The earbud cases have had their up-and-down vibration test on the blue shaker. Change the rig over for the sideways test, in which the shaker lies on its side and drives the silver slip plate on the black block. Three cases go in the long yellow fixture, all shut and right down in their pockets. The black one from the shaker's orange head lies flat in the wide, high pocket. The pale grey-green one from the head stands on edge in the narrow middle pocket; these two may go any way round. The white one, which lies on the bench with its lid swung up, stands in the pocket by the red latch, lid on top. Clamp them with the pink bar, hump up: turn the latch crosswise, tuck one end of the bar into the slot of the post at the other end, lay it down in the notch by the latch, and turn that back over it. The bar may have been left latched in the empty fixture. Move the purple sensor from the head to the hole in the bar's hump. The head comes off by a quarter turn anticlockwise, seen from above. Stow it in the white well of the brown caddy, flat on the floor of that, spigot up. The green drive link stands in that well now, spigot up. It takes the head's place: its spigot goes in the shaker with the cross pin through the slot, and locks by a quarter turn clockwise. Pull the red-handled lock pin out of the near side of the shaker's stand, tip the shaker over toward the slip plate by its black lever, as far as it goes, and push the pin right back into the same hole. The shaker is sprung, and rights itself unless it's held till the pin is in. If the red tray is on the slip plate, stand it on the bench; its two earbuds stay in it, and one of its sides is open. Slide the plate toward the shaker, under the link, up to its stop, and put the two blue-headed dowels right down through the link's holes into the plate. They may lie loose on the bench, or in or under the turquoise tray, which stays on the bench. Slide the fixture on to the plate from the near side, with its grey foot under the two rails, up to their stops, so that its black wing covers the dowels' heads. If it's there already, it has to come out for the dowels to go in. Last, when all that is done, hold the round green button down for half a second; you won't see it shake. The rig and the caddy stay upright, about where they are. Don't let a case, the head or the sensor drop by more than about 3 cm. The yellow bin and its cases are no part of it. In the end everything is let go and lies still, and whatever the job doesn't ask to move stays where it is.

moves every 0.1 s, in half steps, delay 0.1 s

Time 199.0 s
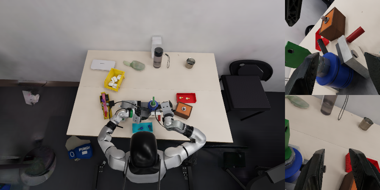C565 R534715341497536593591463518033e574702280 L509733322595532505478576439057e439721282

R491508524469472479500 L517514475543514518492
R493506522471474479500 L519518475543514518494e502512492
R493506518471474479500 L519520477543512518491e504516492
R497500518473474475500 L521518481545510516493
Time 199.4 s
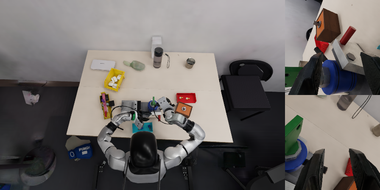C565 R530715344485553584580457542033e571696284 L512736318591541507465586462047e439722282

R501498514473476475500 L527518489545510516489
R506496510473478475500 L532524495543510516492
R508496506473480475500 L542534506543510518494
R510496504473480475500 L549540514543510520500
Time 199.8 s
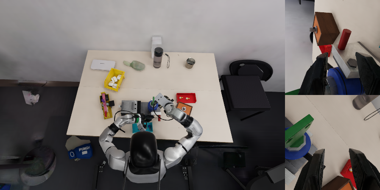C565 R528714345479568570563454563033e566689288 L517739317588546513455589489035e441724282

R512500503473478475500 L533530512527506513500
R512504501471478477500 L512520511512500509500
R516512499471476481500 L500508504
R518516499471476483500 L502504502
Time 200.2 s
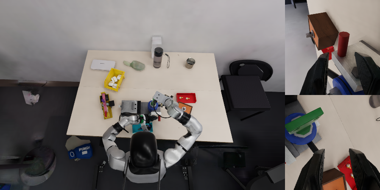C565 R529715344479582553545460580033e563682289 L521743318585550516450586501034e445725284

R518524499470474489500
R520528501470474493500
R518534501472470497500
R518534503474468501500
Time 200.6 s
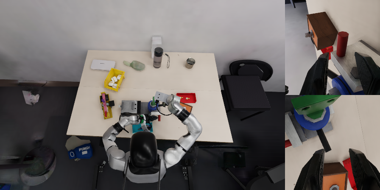C565 R531721342476592531528476593033e562680290 L521743318585550517449586501034e445725284

R520536505476470503500
R518532507482474505500
R516524507488480507500
R510510508494488506500
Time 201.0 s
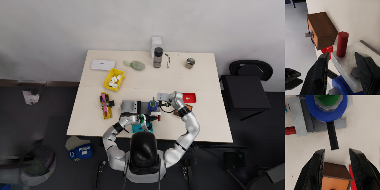C565 R534729341470595512512492599033e561684292 L521743318585550517449586501034e445725284

R508506508496490506500
R508506508496492504500
R508508506496492504500
R508506506498492504500
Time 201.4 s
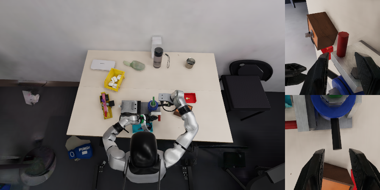C565 R535732340468595504505497600033e560686293 L521743318585550517450586501034e445725284

R508506506498492504500
R508506508498492504500
R506504508498494504500
R506498508
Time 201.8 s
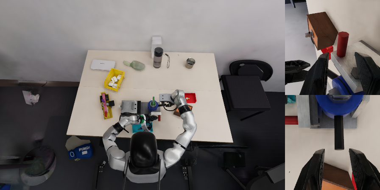C565 R536735340467594498499501600033e558688295 L521743318585550517450586501034e445725284

R504494508
R500492508
R500492508
R500492508
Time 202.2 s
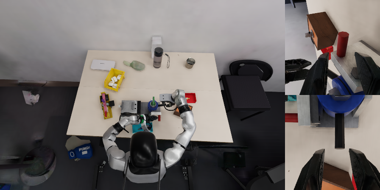C565 R537735340466594498499502600033e558689295 L521743318585550517450586501034e445725284

R500492508
R498492508
R498492506e494488502
R498494504
